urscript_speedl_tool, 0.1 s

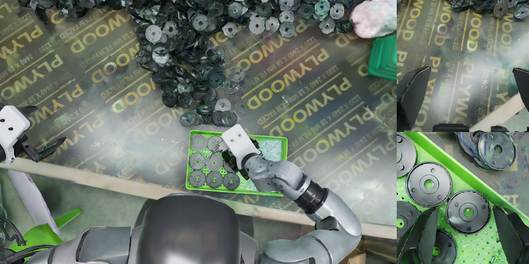R 103 851 52, -27 87 41, 84 0 55, 50. L -294 679 83, 51 70 49, 69 0 -72, 81. Camera 878, 2 99 10, 100 -2 0

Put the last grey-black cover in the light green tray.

speedl(in_tool([0.007, -0.001, -0.009, 0.00, 0.00, 0.00]), a=5) # right
rq_move(100) # right
speedl(in_tool([0.000, 0.000, 0.000, 0.00, 0.00, 0.00]), a=5) # left
rq_move(0) # left
